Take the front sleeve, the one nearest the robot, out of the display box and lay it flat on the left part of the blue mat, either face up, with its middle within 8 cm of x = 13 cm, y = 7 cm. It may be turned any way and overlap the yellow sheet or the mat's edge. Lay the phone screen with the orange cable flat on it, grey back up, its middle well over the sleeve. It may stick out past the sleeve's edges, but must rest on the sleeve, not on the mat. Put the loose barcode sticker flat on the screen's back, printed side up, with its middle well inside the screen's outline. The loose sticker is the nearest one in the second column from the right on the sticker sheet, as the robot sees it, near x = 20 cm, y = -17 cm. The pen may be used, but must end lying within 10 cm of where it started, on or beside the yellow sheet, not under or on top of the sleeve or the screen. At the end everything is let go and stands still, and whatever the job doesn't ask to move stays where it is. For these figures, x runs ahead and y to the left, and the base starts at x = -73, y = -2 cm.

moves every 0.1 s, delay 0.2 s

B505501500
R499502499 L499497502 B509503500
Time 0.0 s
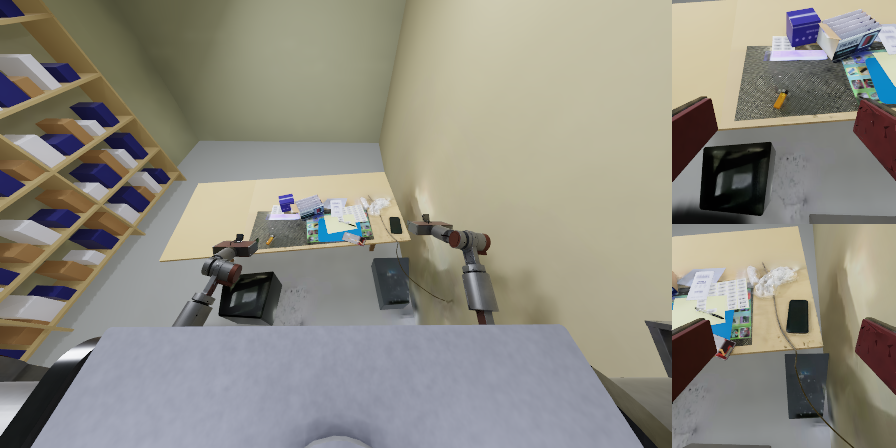C553 R601687394499566575600503500084e606652257 L390701380499566575600503499084e385654241 E500554

R499502499 L499497502 B514505500
L500498502 B517506500
L500498501 B519506500
B519506500
B519507500
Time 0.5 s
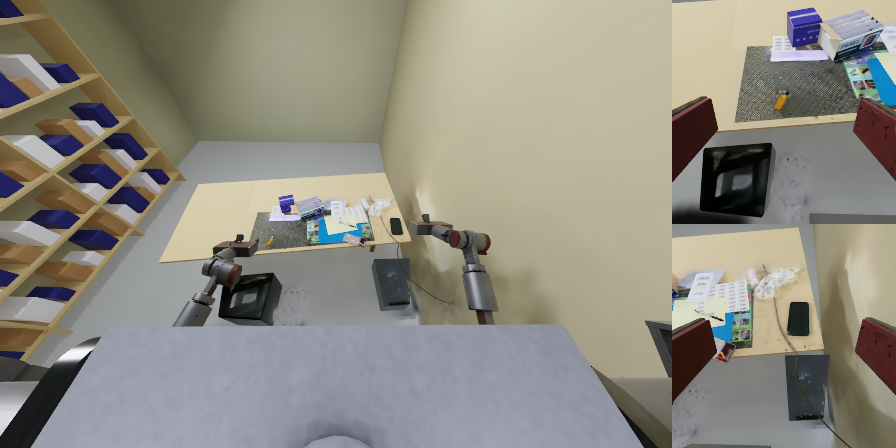C553 R601686396497566575600503502084e609650259 L390699378498566575600503501084e388653238 E500554

B519507500
B519507500
B519507500
B519507500
B519507500
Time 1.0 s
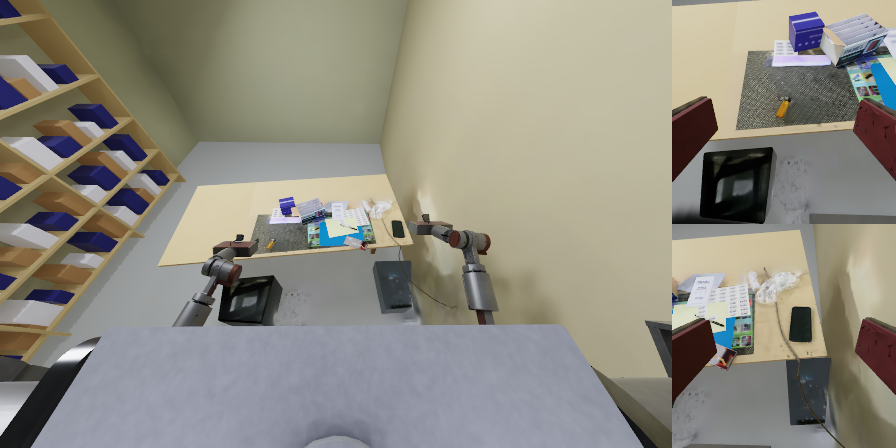C553 R602689397496566575600503503084e612653259 L392702376497566575600503502084e391656237 E500554

B519507500
B519506500
B519506500
B519506500
B519507500
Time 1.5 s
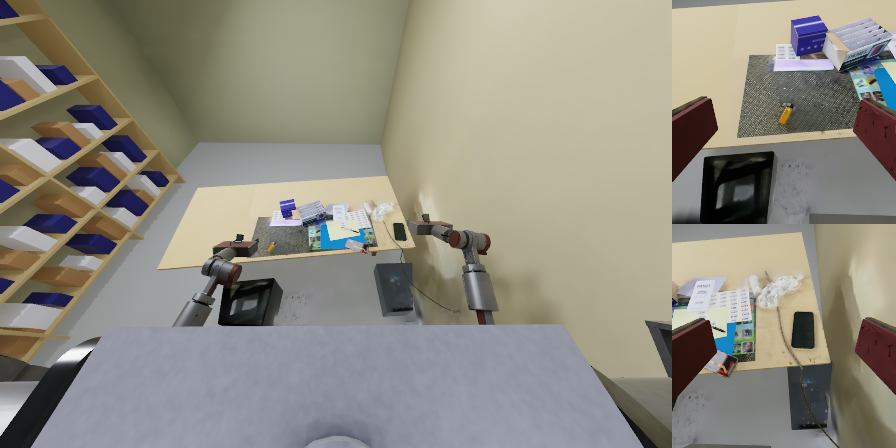C553 R599684396497566575600503502084e608649259 L388697377497566575600503501084e387651237 E500554

B519507500
B519507500
B519507500
B519507500
B519507500
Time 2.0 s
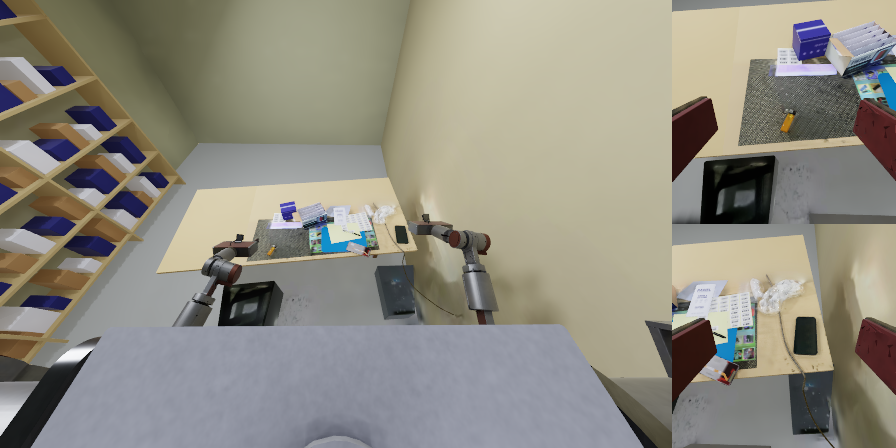C554 R600683392497566575600503502084e608648254 L389696374498566575600503501084e387650234 E500554

B519507500
B518506500
B518506500
B518506500
B519507500
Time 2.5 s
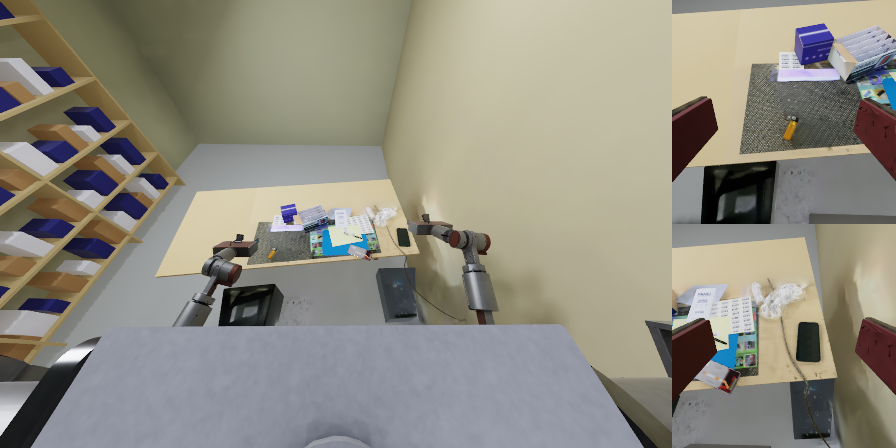C553 R601688399496566575600503503084e612652261 L391701377496566575600503503084e391654237 E500554

B519507500
B519507500
B519507500
B519507500
B519507500
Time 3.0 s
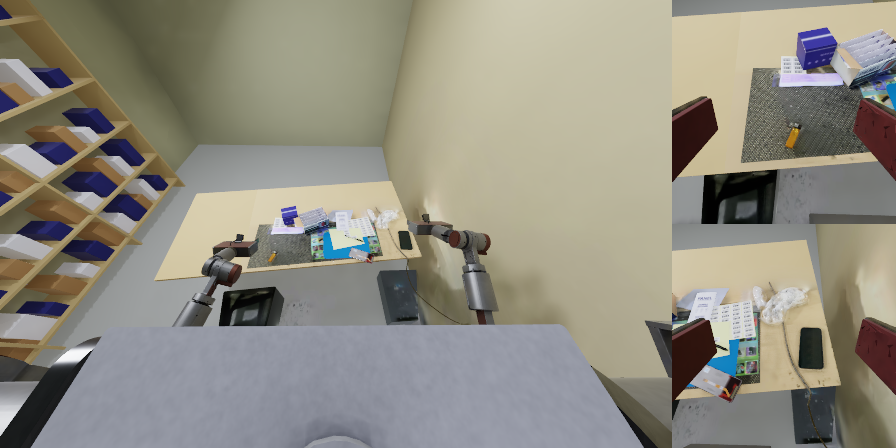C554 R602689395497566575600503502084e611653258 L391702375497566575600503501084e390656236 E500554

B519507500
B519507500
B519506500
B519506500
B519506500
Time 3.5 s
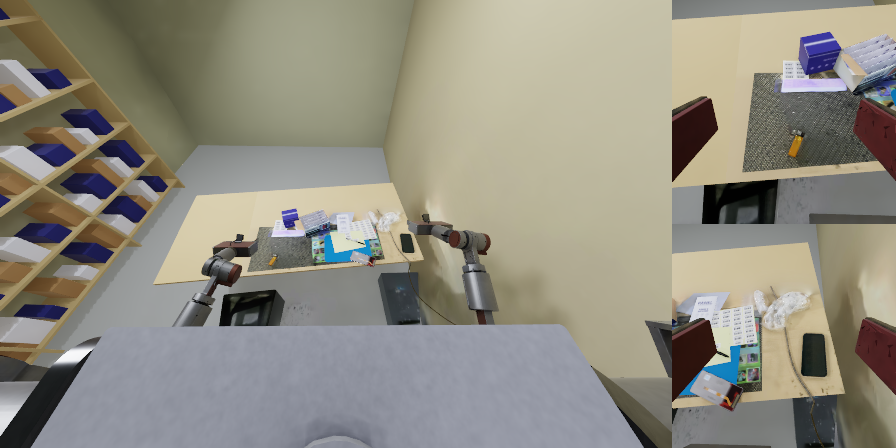C553 R604689394496566575600503503084e613653257 L393702374497566575600503502084e392655234 E500554

B519507500
B519507500
B519507500
B519507500
B519507500
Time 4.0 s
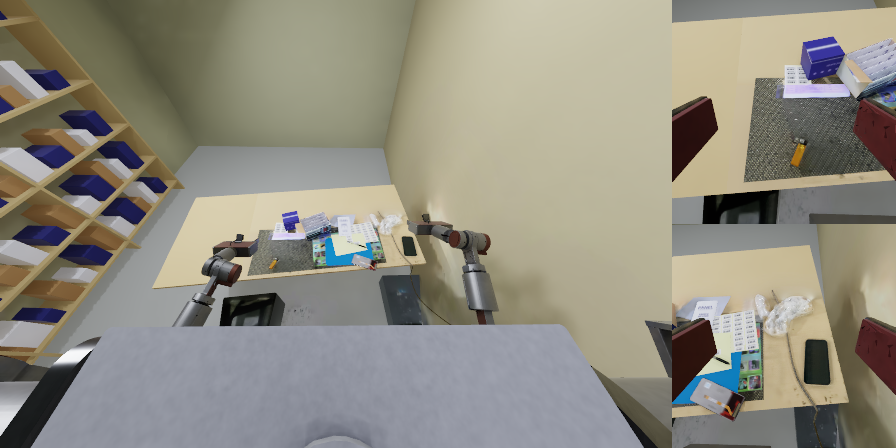C553 R602686396496566575600503503084e611650259 L391699376497566575600503502084e391652236 E500554

B519507500
B519507500
B519506500
B519506500
B518506500
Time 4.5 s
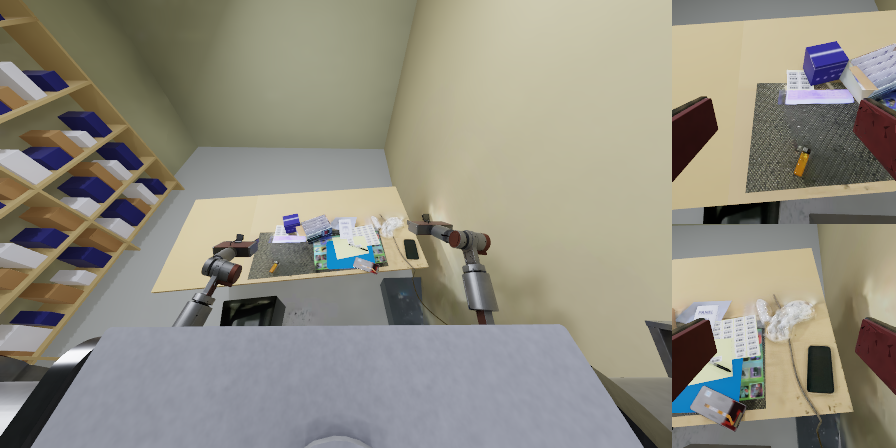C553 R602686397497566575600503501084e609651259 L391699379498566575600503500084e388653240 E500554

B518507500
B518507500
B519507500
B519507500
B519507500
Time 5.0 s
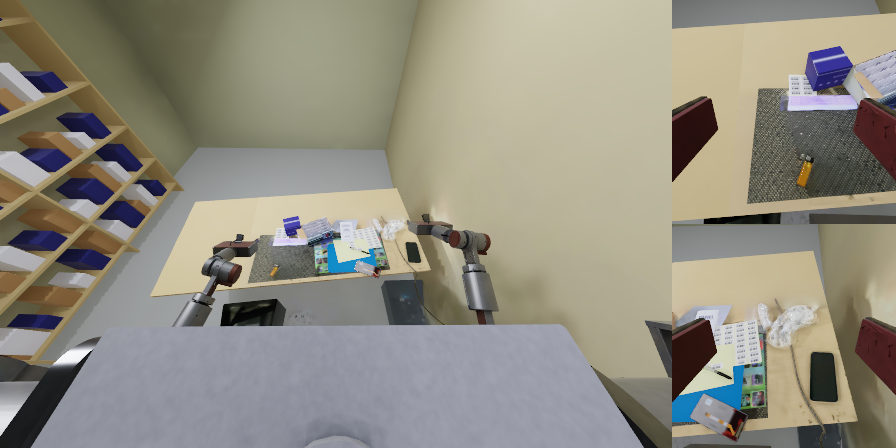C554 R601690393497566575600503502084e610654256 L390703374497566575600503501084e389657235 E500554

B519507500
B519507500
B519506500
B519506500
B519506500
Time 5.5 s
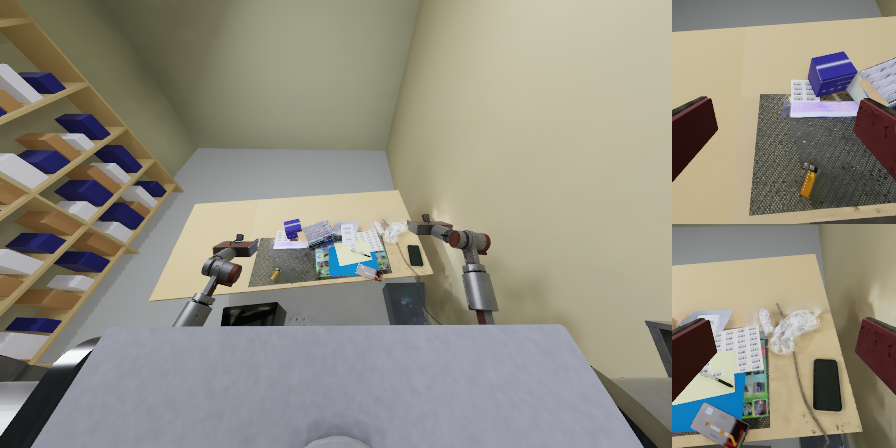C553 R601689394497566575600503502084e610653256 L391702375498566575600503501084e389655236 E500554

B519507500
B519507500
B519507500
B519507500
B519507500
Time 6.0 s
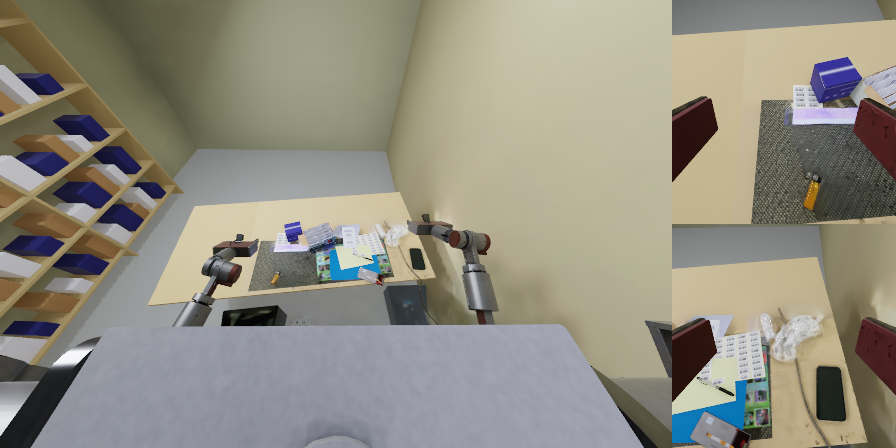C553 R597683397497566575600503502084e606647260 L387696378497566575600503501084e385650238 E500554

B519507500
B519507500
B519507500
B519506500
B519506500
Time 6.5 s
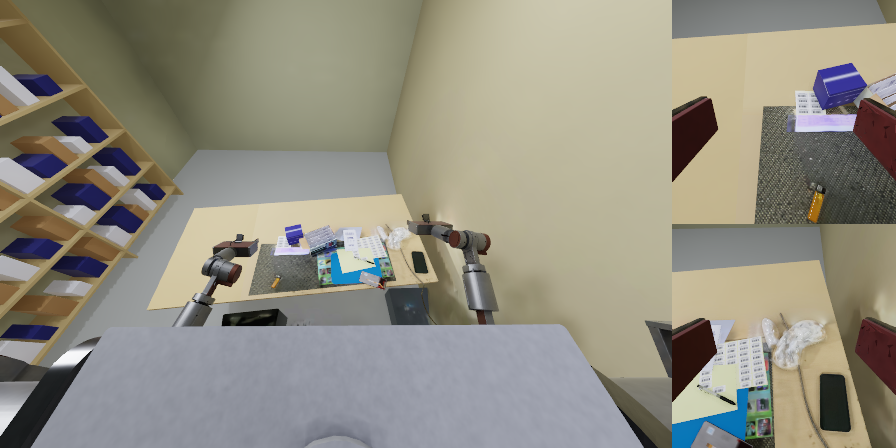C553 R600689397497566575600503502084e609653259 L390702378498566575600503501084e388656239 E500554

B519506500
B519507500
B519507500
B519507500
B518507500
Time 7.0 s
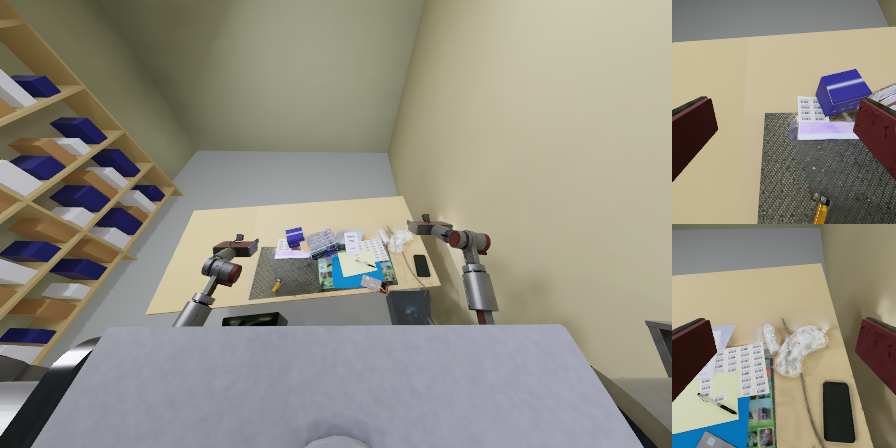C553 R597692397497566575600503502084e606656259 L387705377497566575600503501084e385658238 E500554

B518507500
B518507500
B519507500
B519506500
B519506500
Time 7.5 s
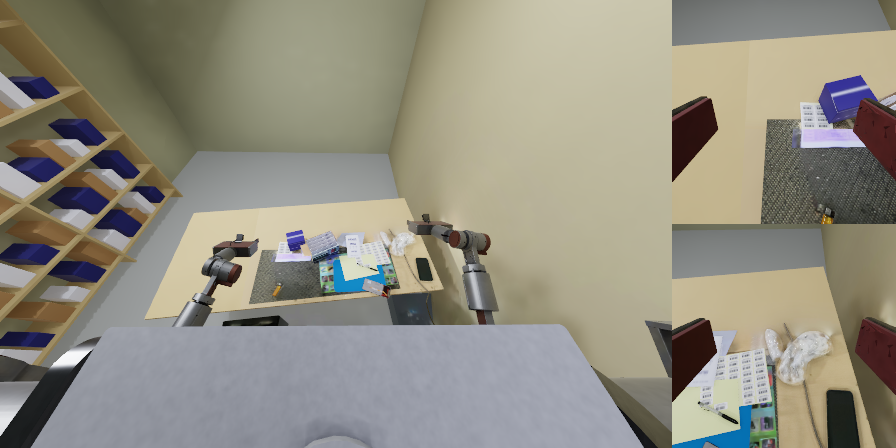C554 R599688392497566575600503502084e608652254 L389701373498566575600503501084e387655234 E500554

B519506500
B519507500
B519507500
B519507500
B519507500
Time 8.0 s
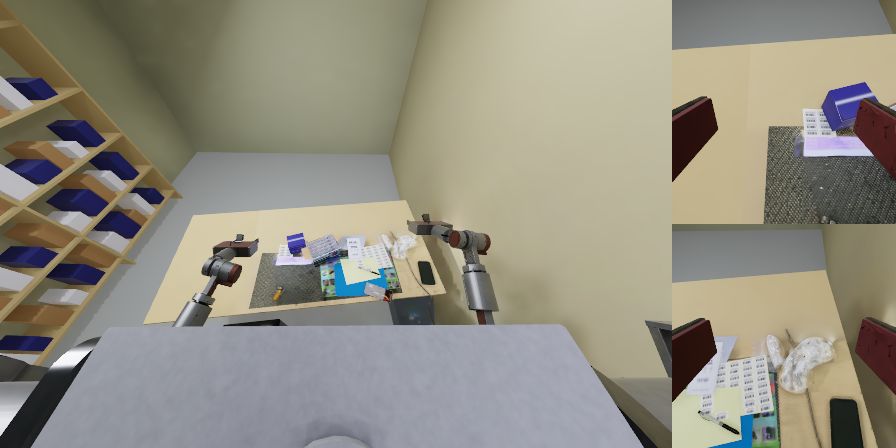C553 R597687398497566575600503502084e606651261 L386700379497566575600503501084e385653239 E500554

B519507500
B519507500
B519507500
B519506500
B519506500
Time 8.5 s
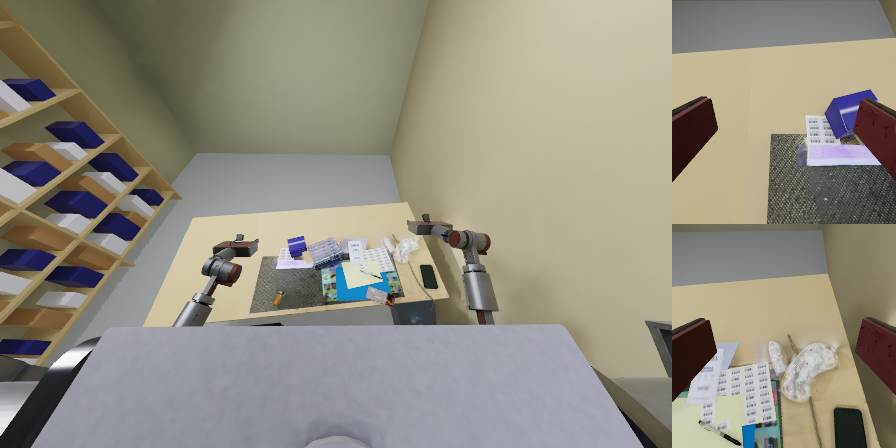C553 R598690397496566575600503504084e609654260 L388703374496566575600503503084e389656235 E500554

B519506500
B519507500
B519507500
B519507500
B519507500
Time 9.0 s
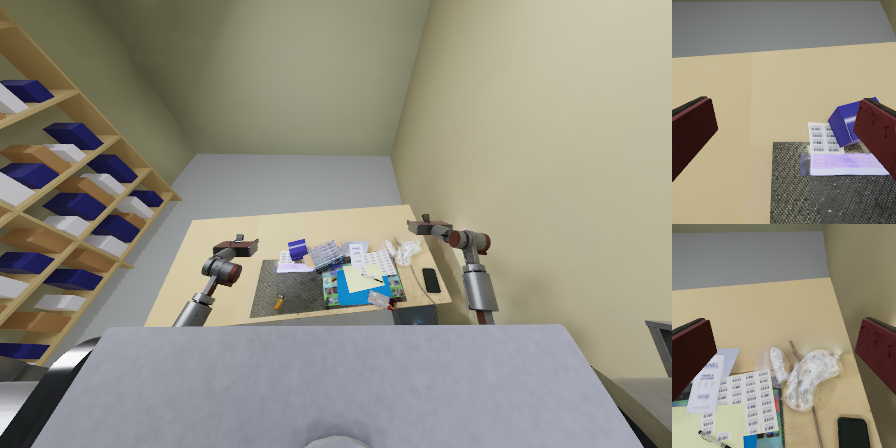C552 R600687396497566575600503501084e608652258 L390700378498566575600503501084e387654239 E500554

B519507500
B519507500
B519507500
B519507500
B518506500
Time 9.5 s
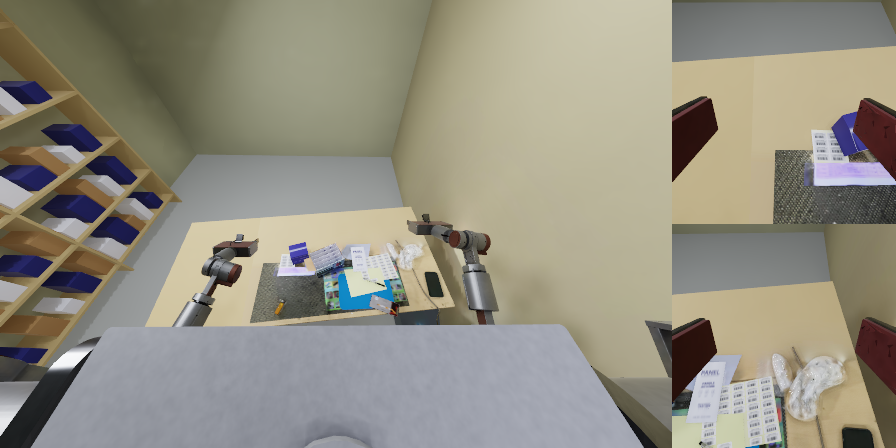C553 R602687395497566575600503502084e611651258 L391700376497566575600503501084e390654237 E500554

B514505500
B509503500
B505502500
hold
hold
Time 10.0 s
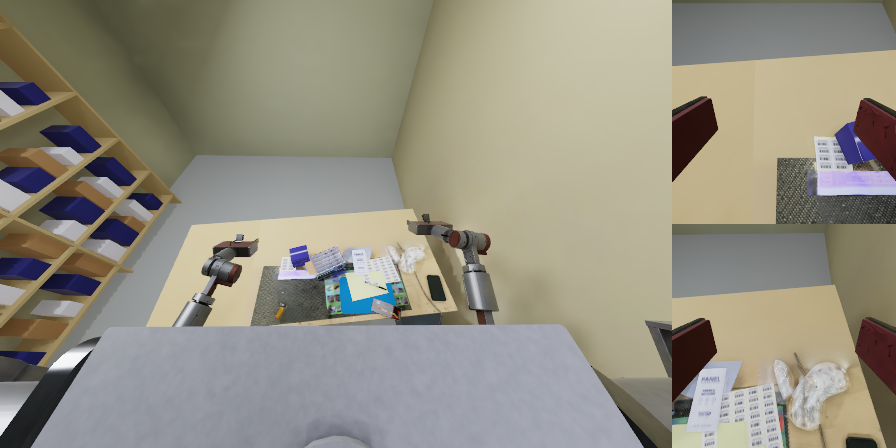C553 R604690393497566575600503502084e612654255 L393703374498566575600503501084e391657235 E500554

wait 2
L506503501499501499500e501500503
L524511505497504498500e504500510
L548520509495508496500e509500519
L572526511493512495500e514500528
L591529510491516494500e517498536
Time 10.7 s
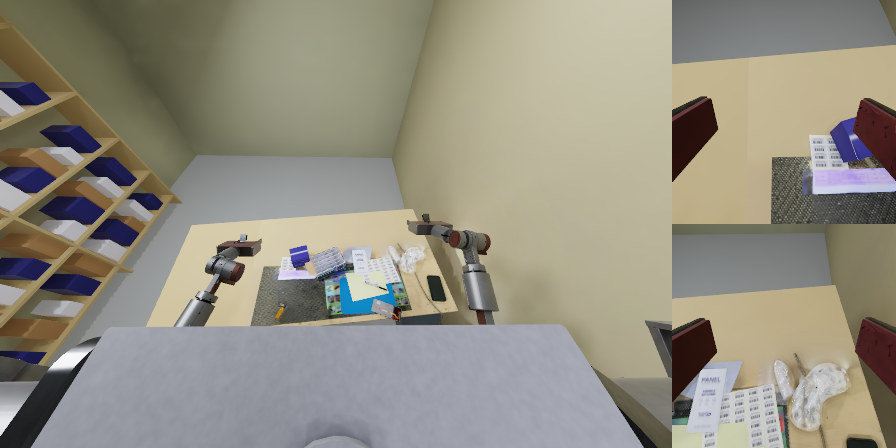C553 R604690393497566575600503502084e612654255 L403707376504569573600500495084e394656241 E500554

L606528506490519494500e521495543
L615525500489522495500e524491549
L618521492489525497500e527487553
L613517484489526500500e529482556
L602512478489527503500e531476557
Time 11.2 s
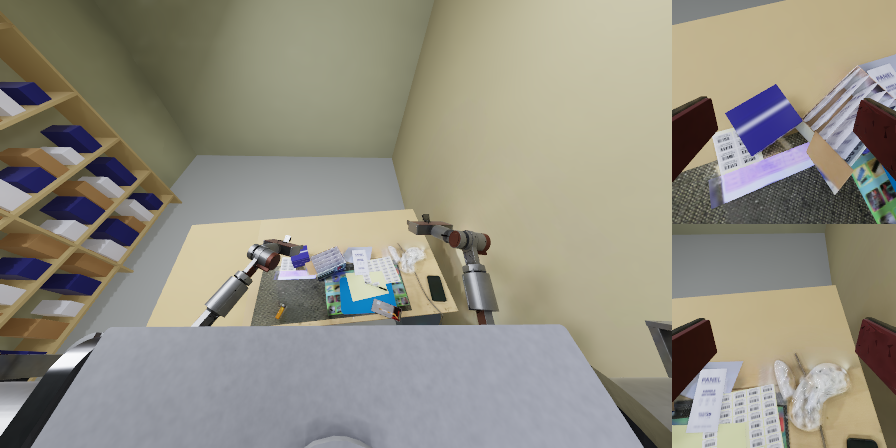C553 R604690393497566575600503502084e612654255 L460723377534580550590487459084e405652263 E500554

L584509476491526506500e531471556
L565508475492525508500e531466552
L544506479493523511500e532463548
L524501487495520513500e531460543
L509497495497517513500e529460537
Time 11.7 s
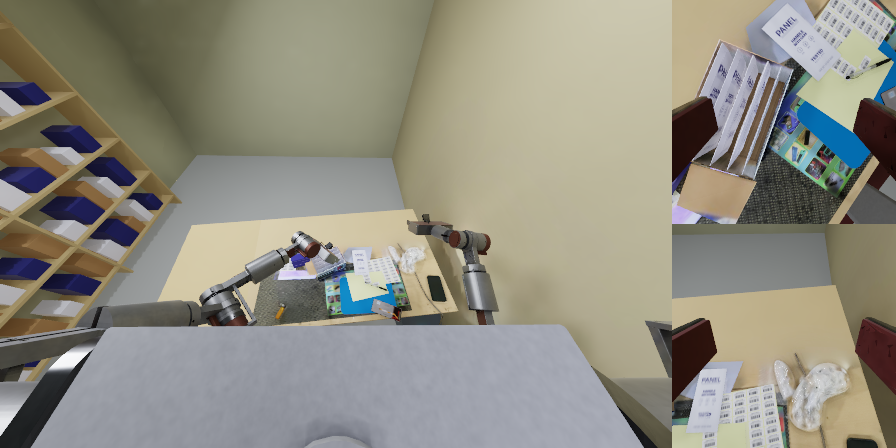C553 R604690393497566575600503502084e612654255 L500730364540590518566485426084e419639288 E500554

L495495504498513514500e526461531
L487492510499511513500e524462526
L482489515501508512500e519467520
L482487517501505510500e515473515
L486489514501503507500e512480510
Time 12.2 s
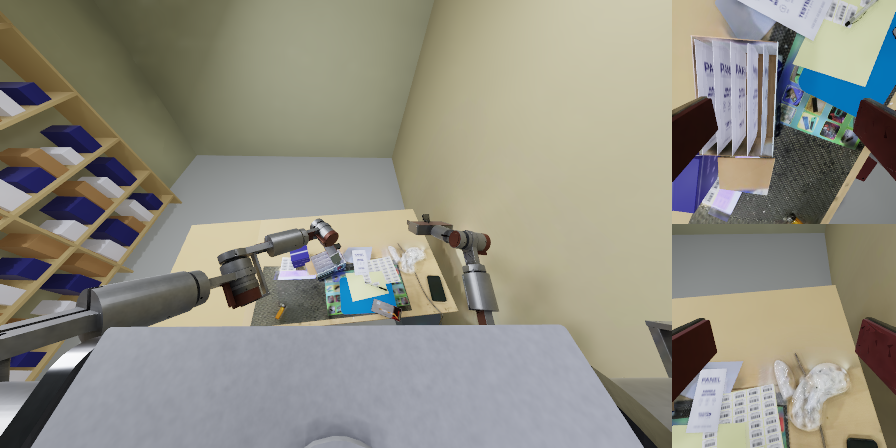C553 R604690393497566575600503502084e612654255 L499728365517598504545496411084e434619307 E500554

L492493508501502504500e505489506
L497497503e501496502
hold
hold
hold
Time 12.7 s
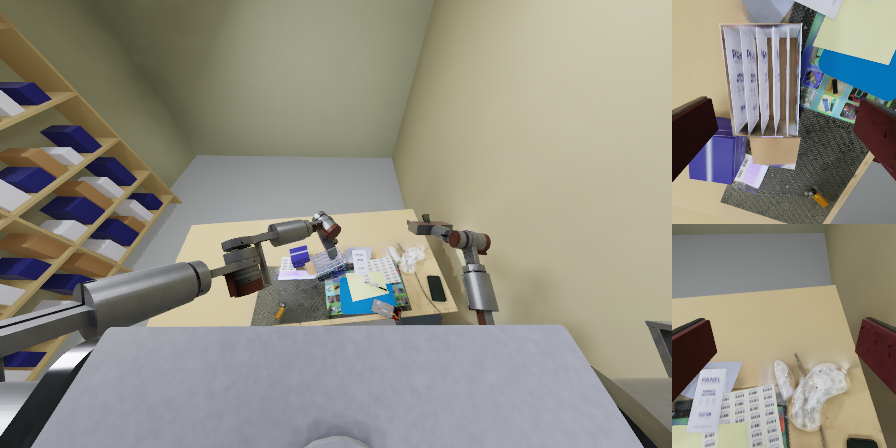C553 R604690393497566575600503502084e612654255 L494725369510599505542500409084e439611310 E500554

hold
L500506500500500500460
L501512500500500500460
L502513499500500500460
L501514499499500500461
L501514500499500501476
L500516501499500501492
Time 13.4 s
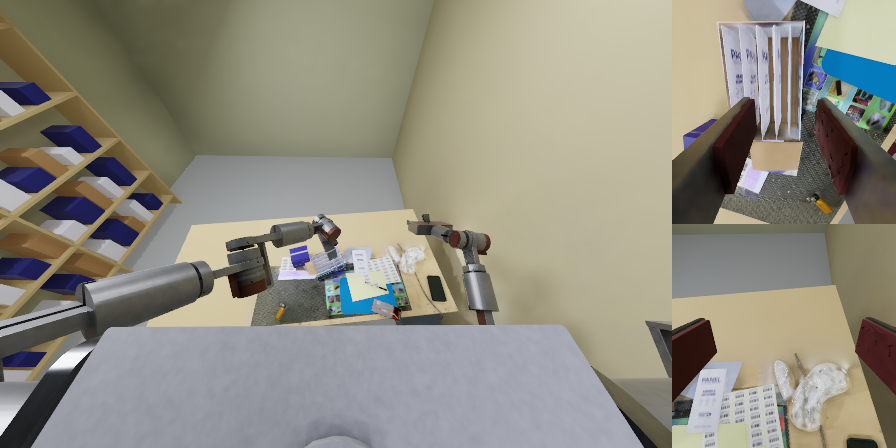C553 R603690392497567574600503502084e612656255 L494729368511599505542500409019e441612310 E500554

L500516500
R500497500 L501509500
R500493500 L500509500e496517496
R500491500 L500513500e495523495
R500494500 L501516498
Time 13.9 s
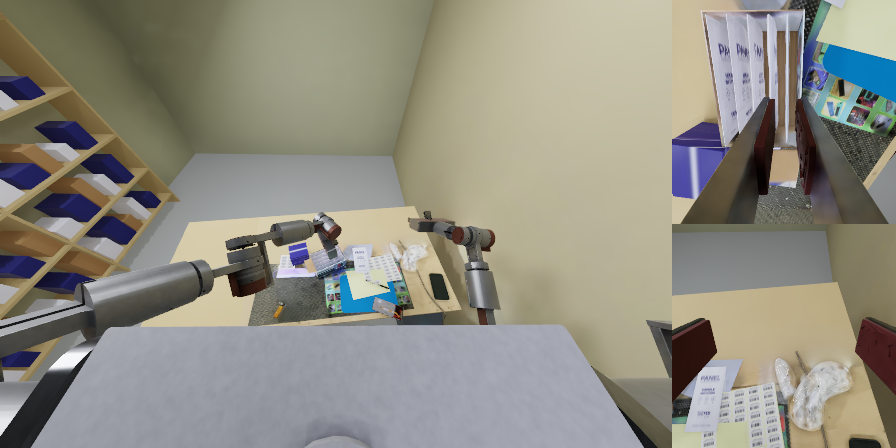C553 R604681395497567575600503502084e612653259 L495724372510599504541500409011e441610313 E500554

R500495500 L500515499
R500494500 L500514500e497524496
R500496500 L500516500e498517496
R500496499 L500515499
R500493499 L499509499
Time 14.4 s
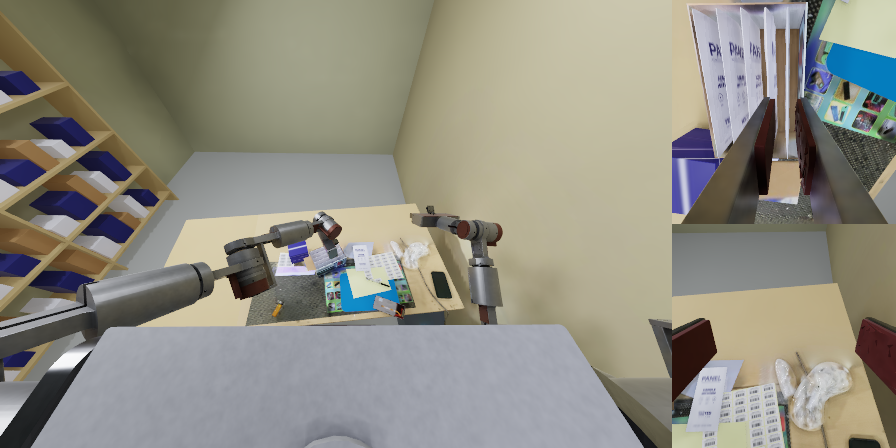C554 R597675396497567575600503501084e605653263 L488727372510599504540500408011e433612315 E500554

R500494500 L500509500
R500494500 L500509500e499510498
R500496500 L500510500e498514497
R500496500 L500508500
R500498500 L500509500
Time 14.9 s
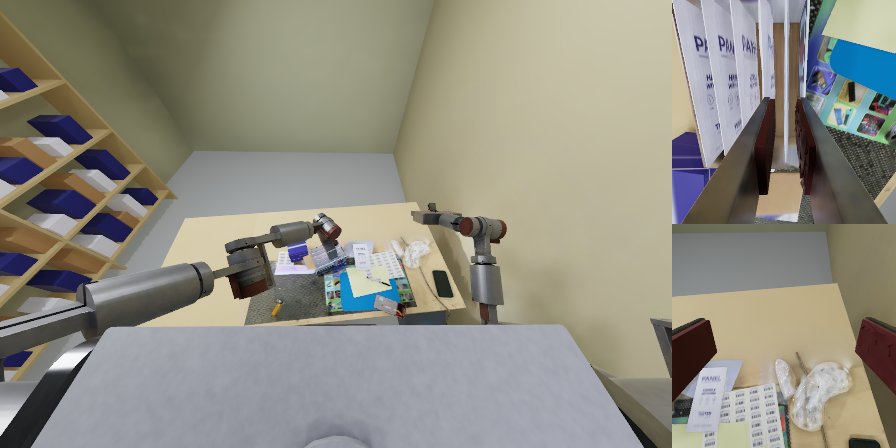C554 R603671393497567574600503502084e612654261 L494728369510599504541500409011e440613311 E500554

R500496499 L500507500
R500497500 L500507500
R500496500 L500505500
R500496500 L500504500
L500505500e499506498
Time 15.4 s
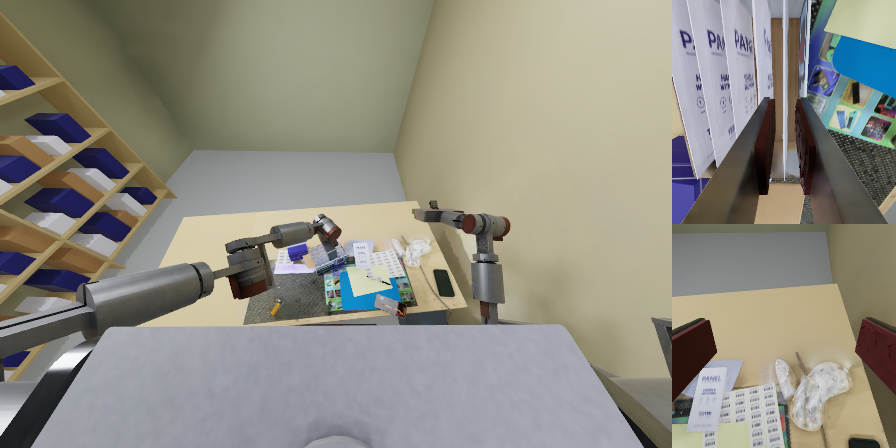C554 R597672395496567574600503503084e608657265 L489732369510599505542500409011e436616311 E500554

R500498500 L500504500e498509497
L500504500
L500505500
R500498500 L500503500
L500503500
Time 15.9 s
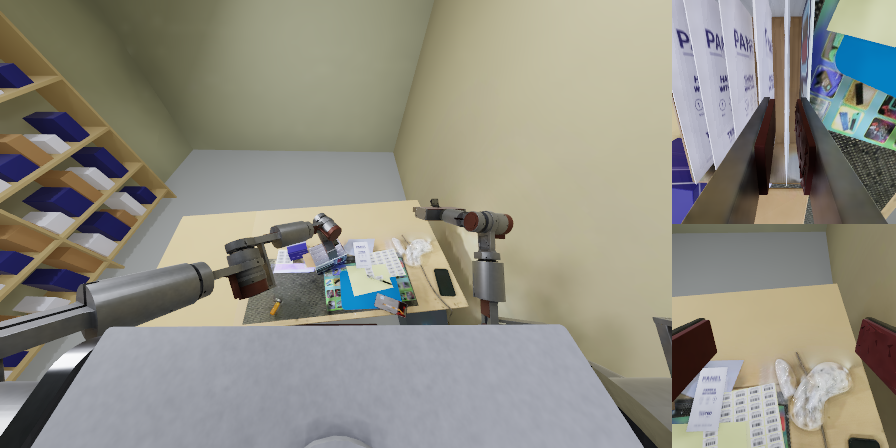C553 R600662391496567574600503504084e611649262 L491724365510599505542500409011e438609306 E500554

L500503500
L500503500
L501503501e497509497
L500503501e497507497
L500503500
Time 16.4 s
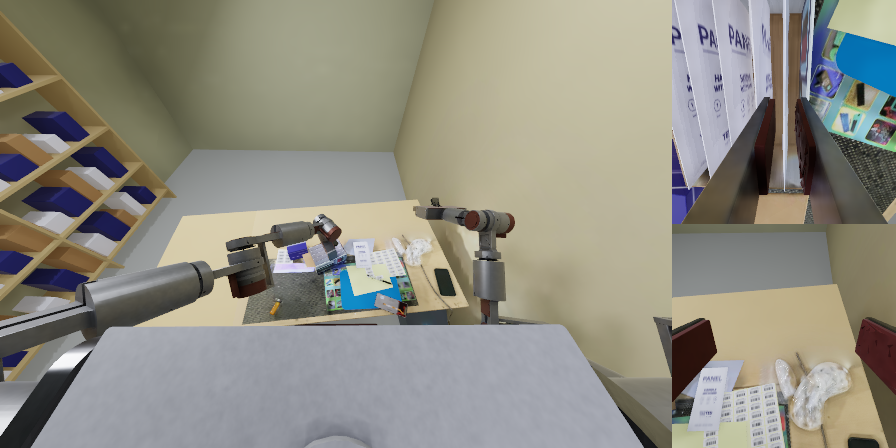C553 R600661391496567574600503504084e611649263 L491725365510599505543500410011e439608306 E500554

L500503500
Re500501500 L500504500
L500503500
L500502500
L500501500504501492500e456531495
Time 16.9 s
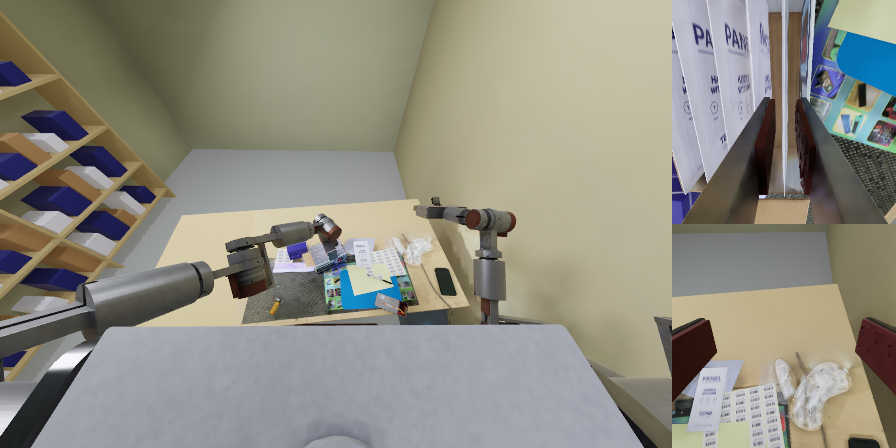C553 R598660394497567575600503502084e607649266 L489725369510599504541500409011e432611311 E500554

L501500501507501484500e425551487
L493503500504500491500
L491505500
hold
hold
